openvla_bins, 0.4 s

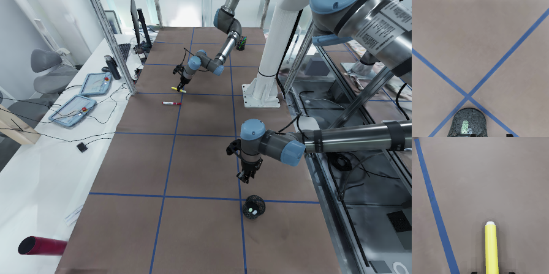R -207 -384 1377, -45 33 83, 43 -74 53, 36. L 193 184 776, 14 68 72, 76 -54 36, 34. Camera 923, 0 -58 -82

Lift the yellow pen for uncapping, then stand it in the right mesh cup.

128 129 128 129 128 128 0 125 114 138 133 125 130 100
